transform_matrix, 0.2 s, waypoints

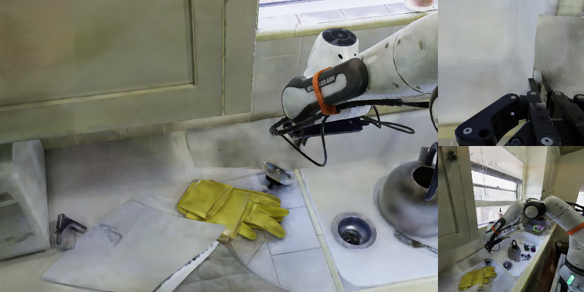R 690 221 13, 12 8 -99, -6 100 8, 9. Camera -137 537 937, 67 -9 -74, -14 -99 0
matrix: -0.991 -0.061 0.121 0.690 -0.051 0.995 0.083 0.221 -0.126 0.076 -0.989 0.013; gripper: 0.009

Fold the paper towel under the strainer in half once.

matrix: -0.991 -0.069 0.114 0.692 -0.029 0.948 0.315 0.207 -0.130 0.309 -0.942 0.031; gripper: 0.000
